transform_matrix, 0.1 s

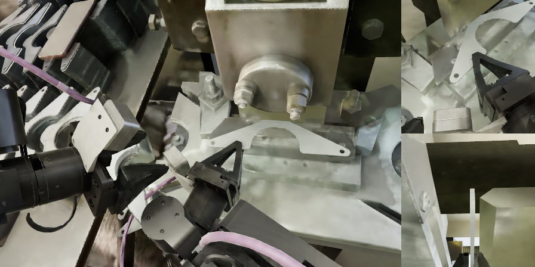R 330 126 105, 99 -15 -1, 1 -3 100, 2. L 236 208 220, 68 -49 -55, -61 -79 -6, 58. Camera 72 -13 606, 45 34 -82, 34 -92 -19
right matrix: 0.155 0.009 0.988 0.330 0.988 -0.026 -0.155 0.126 0.025 1.000 -0.013 0.105; gripper: 0.002
left matrix: 0.406 -0.614 0.677 0.236 -0.376 -0.788 -0.488 0.208 0.833 -0.056 -0.551 0.220; gripper: 0.058

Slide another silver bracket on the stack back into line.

right matrix: 0.179 0.028 0.983 0.329 0.983 0.029 -0.180 0.122 -0.033 0.999 -0.022 0.088; gripper: 0.000
left matrix: 0.404 -0.621 0.672 0.235 -0.316 -0.784 -0.534 0.199 0.858 0.003 -0.513 0.223
